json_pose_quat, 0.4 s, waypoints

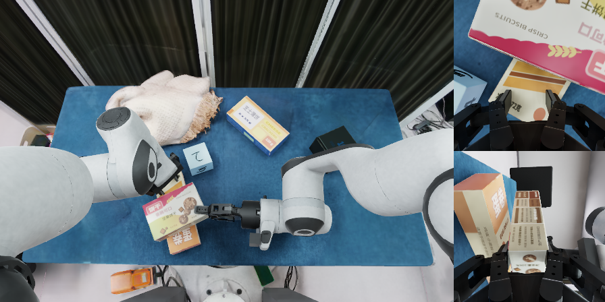R 315 55 99, 6 100 -7, 3 7 100, 40. L 401 164 65, -15 -14 -98, -75 67 1, 46. Camera 188 -13 874, 37 0 -93, 1 -100 0
{"right": {"position": [0.315, 0.055, 0.099], "rotation": [0.011, 0.029, 0.730, 0.683], "gripper": 0.040}, "left": {"position": [0.401, 0.164, 0.065], "rotation": [0.096, 0.407, -0.908, 0.036], "gripper": 0.046}}

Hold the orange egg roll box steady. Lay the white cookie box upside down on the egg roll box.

{"right": {"position": [0.319, 0.063, 0.077], "rotation": [0.014, 0.012, 0.725, 0.688], "gripper": 0.001}, "left": {"position": [0.404, 0.163, 0.055], "rotation": [0.094, 0.409, -0.907, 0.043], "gripper": 0.047}}
